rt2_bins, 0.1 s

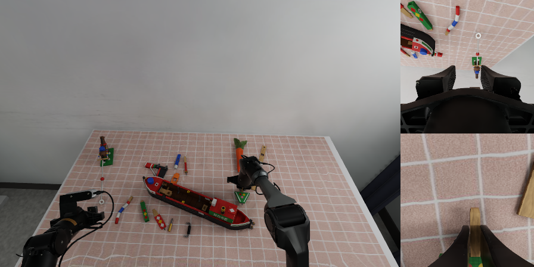R 468 -210 29, 14 -3 -99, -10 -99 2, 8. L 255 344 216, 68 13 -72, -19 98 0, 41. Camera -43 -37 890, 70 2 -71, 3 -100 0

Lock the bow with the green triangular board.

0 128 128 128 128 127 128 255 128 128 128 128 128 128 149
